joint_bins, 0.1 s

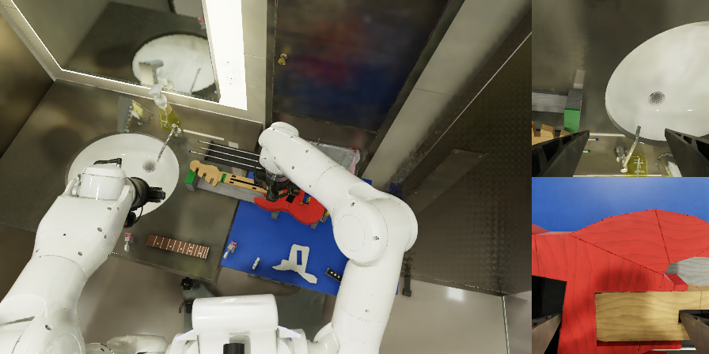R joints -135 81 120 -84 33 -32 53, 473 -100 117, 7 -3 -100, 30 95 -1, 75. L joints -89 -82 97 -118 21 -37 4, 428 277 222, 41 7 -91, 8 99 11, 58. Camera 40 -39 1083, 44 -2 -90, -2 -100 1

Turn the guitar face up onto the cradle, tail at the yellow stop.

128 128 128 128 128 128 128 102 128 128 128 128 128 128 128 175
